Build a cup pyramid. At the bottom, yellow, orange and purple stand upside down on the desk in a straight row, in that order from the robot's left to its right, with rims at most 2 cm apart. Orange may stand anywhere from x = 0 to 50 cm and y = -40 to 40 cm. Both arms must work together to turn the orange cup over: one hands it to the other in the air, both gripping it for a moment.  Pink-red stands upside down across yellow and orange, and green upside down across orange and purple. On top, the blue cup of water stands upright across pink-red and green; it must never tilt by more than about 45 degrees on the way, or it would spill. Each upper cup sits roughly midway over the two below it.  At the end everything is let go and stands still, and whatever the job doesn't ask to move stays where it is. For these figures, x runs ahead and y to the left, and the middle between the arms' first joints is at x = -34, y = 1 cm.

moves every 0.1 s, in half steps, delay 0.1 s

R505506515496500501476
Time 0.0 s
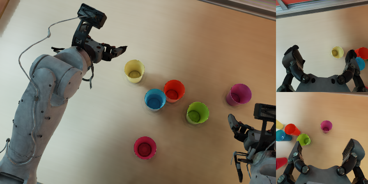C573 R580682287512558581599501485120e562677168 L477678348537558572589498455120e420669237

R509514529492500501476
R521526560486498502485
R529538583482498502500
R537548602479498500500
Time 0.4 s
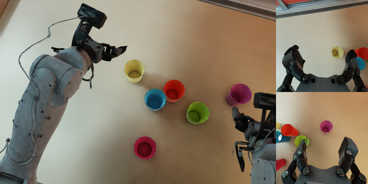C573 R584688297511566575599501485097e565676180 L477678348537558572589498455120e420669237

R537556608475498502500
R531558589480498502500
R522556569486498502500
R512550538492500502500
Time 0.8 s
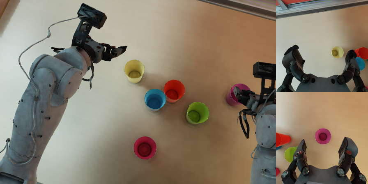C573 R590700314509575565599500487097e569672198 L477678348537558572589498455120e420669237

R505536517
R500518506
R499506503
hold
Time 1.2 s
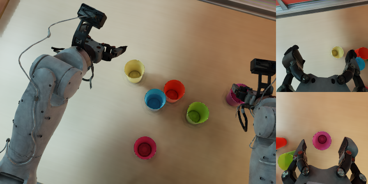C573 R591705316508576564599501486097e569671202 L477678348537558572589498455120e420669237

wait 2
R499512503
R499522503
R498542501
R497558499
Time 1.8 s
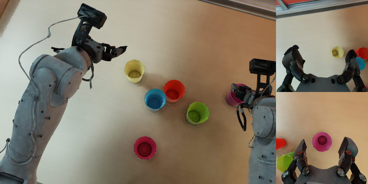C573 R591708318509575565599500486097e569671202 L477678348537558572589498455120e420669237

R497560497
R497552497
R499536496
R498526494
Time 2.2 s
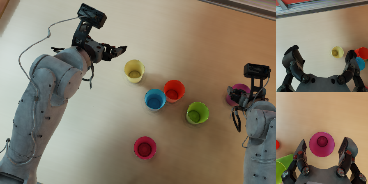C573 R590717318508576564599500487097e568671201 L477678348537558572589498455120e420669237

R499514496
R499508498
R499504498
hold
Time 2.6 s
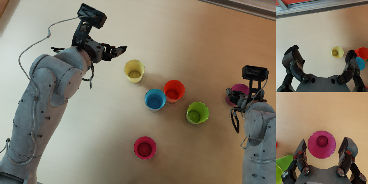C573 R590719317508576564599501486097e568672201 L477678348537558572589498455120e420669237

hold
hold
R500502500497500499460 L500500500500500500460
R500502500497500499460 L500500500500500500460
R498500501500500500460 L500500500500500500469
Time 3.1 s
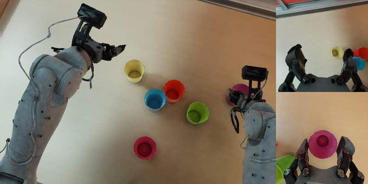C573 R590719317509577564599500487081e568672201 L477678348537558572589498455089e420669237

R500498500500500500460 L500500500500500500489
R500498500500500500460
R500498500500500500460
hold
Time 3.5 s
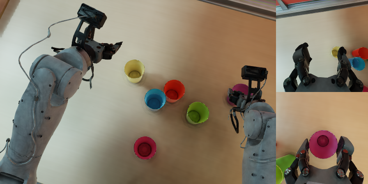C573 R590719317509577564599500487081e568672201 L477678348537558572589498455079e420669237

hold
R500482500501500502490 L507500496496500493500
R500466500501500504490 L512500492491500484500
R492442502507502521490 L522502483482502470500
R480428502510504539490 L527504479477502461500
R461426504515506552490 L533506473472500452500
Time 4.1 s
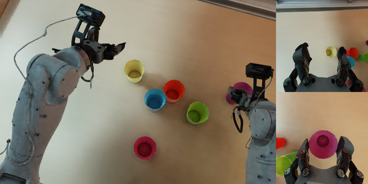C573 R587710317497575566598516486081e567672202 L481677344550557565586476455079e424670235

R444434503515506560490 L538506469468502445500
R430446499514506563490 L540508468465502442500
R426452498514508563490 L538508469465500442500
R420454498513508561490 L542508468465502442500
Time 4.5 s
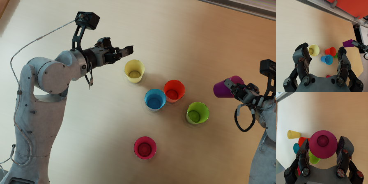C573 R573697318469560574580558486081e560673202 L491677338573545552566434464079e431672231

R417456497513506561490 L544510467465502444500
R415456498513506561490 L546508466465502444500
R417458497513506561490e444510482 L549508463465502444500
R415458496513506561490e443508478 L550510465466502448500
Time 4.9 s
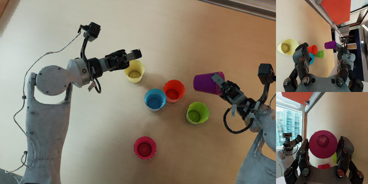C573 R556686318451534580547588491081e548675201 L501677331588523541532407482079e440672227

R417462495513506559490 L552510466470502451500
R425466497510506551490 L550506472475502462500e515500481
R436470497508504546490 L546506475480502471500e503502482
R453478498507504534490e474502479 L538510480489502485500
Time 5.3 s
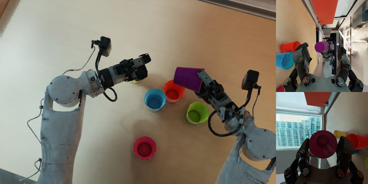C573 R541678317446508584511599498081e538675197 L511676325592503538504400499079e446672223

R466486498504504526490e493506477 L531508484494502494500
R480500496501500510490 L516502491
R491504499 L505502496e489502497
Le487502500
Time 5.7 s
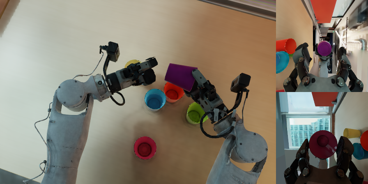C573 R537676317447500585500600500081e535676195 L515677323593501537500400501079e446672222

L501506497
L501504497
hold
hold
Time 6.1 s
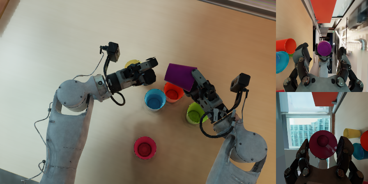C573 R537676317447500585500600500081e535676195 L515677323593501537501400502079e445672222

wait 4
L508500499
L516498497
L534496489
L548496485e498502492
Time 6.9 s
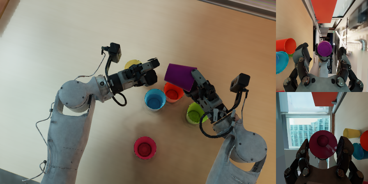C573 R537676317447500585500600500081e535676195 L518678322593502537501400502079e446672221

L548494485e490502495
L539500483
L528500489
L520500491
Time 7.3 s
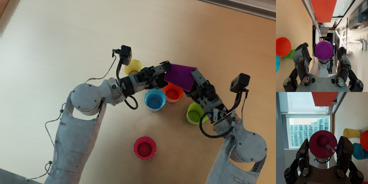C573 R537676317447500585500600500081e535676195 L525677320593502537501400502079e445673221

L510498497e486502502
L504498499e484502503
hold
hold
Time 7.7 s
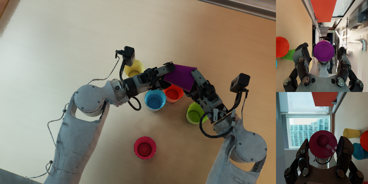C573 R537676317447500585500600500081e535676195 L527677319593501537501400502079e445673221

hold
hold
L500500500500500500460
L500500500500500500460
L500500500500500500460
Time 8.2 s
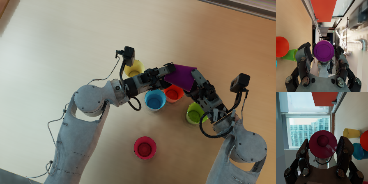C573 R537676317447500585500600500081e535676195 L527677319593501537501400502058e445673221

L500500500500500500460
L500500500500500500460
L500500500500500500460
hold
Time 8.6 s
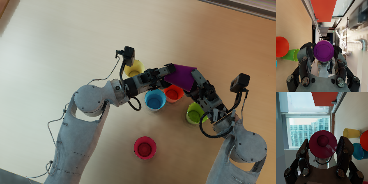C573 R537676317447500585500600500081e535676195 L527677319593501537501400502058e445673221

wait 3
R500500500500500500516
R500500500500500500516
R500500500500500500514
hold
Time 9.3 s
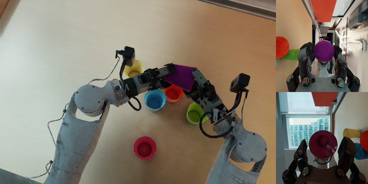C573 R537676317447500585500600500096e535676195 L527677319593501537501400502058e444673221

hold
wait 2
R515500495499500498500 L485500505501500502490
R529500491497500497500 L470502510504500505490
R539502490491502480500 L449506512512502524490
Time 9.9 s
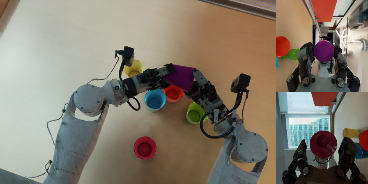C573 R539677316447502584501600499096e537676194 L525678320593503537503400501058e442673221

R539504492486504463500e546510481 L440510509517504541490
R520510496480504445500e548510480 L435516500526504555490
R500520500475504435500 L436524491528506560490
R483518505475504435500 L436532483528508560490
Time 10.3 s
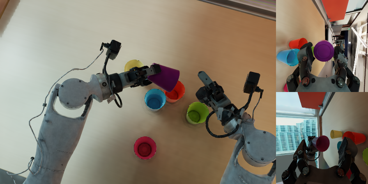C573 R544681315456533583536592482096e544677193 L511683321588531537538409486058e430673223

R476518510477504436500 L435536481528508562490
R470520512477502436500 L434540477526508563490
R469522514477502436500 L435538475526508561490
R467522515477502436500 L435540475525508559490
